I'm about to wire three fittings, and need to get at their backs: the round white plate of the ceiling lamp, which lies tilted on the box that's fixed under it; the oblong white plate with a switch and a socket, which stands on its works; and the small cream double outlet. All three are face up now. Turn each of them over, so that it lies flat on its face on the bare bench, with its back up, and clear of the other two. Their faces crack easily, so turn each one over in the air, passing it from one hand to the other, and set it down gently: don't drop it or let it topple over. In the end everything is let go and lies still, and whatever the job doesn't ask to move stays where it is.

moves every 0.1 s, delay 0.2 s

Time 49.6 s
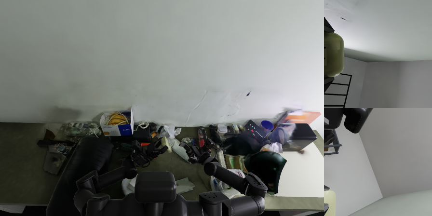C549 R533714357425435484464519591106e620721301 L514717374578442522507473404063e403750314

R481529530507508461500e506475505
R493531534509511464500e506477504
R503521528507509476500e504484501
R504507513503504491500e502493500
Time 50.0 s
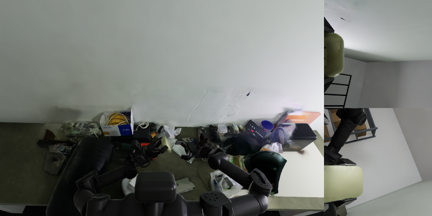C549 R524724366403477489482528594106e621715302 L514716374578442522507474404063e403750314

R502501504
R501501501
R501501501
R501501501
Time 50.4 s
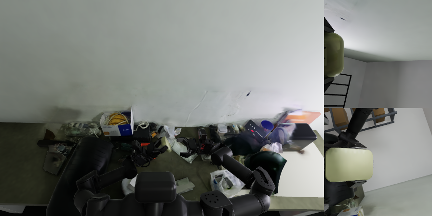C549 R525728371401491493491526596106e622712303 L514716374578442522507474404063e403750314

R501501501
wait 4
R487499500e497503505
R462497498e491509514
R455494493e489510517
R475495492e494505509
R494498497
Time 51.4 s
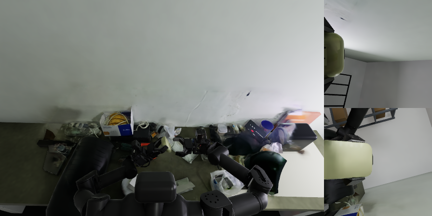C549 R516728372400492495493526596106e621713306 L514716374578442522507474404063e403750314

R499499499
hold
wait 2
R499499499500500499460
R499499499500500499460
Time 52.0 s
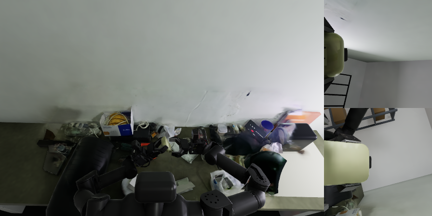C549 R513727371401491494492526596106e619714308 L514716374578442522507474404063e403750314

R500499500500500500460
R500500501500500500460
R500501500500500500460
R500500500500500500460
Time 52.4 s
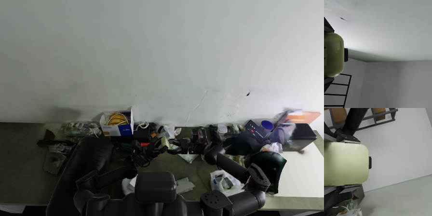C549 R512727370401492494492526596065e619714308 L514716374578442522507474404063e403750314

R500500500500500500460
R500500500500500500460
hold
hold
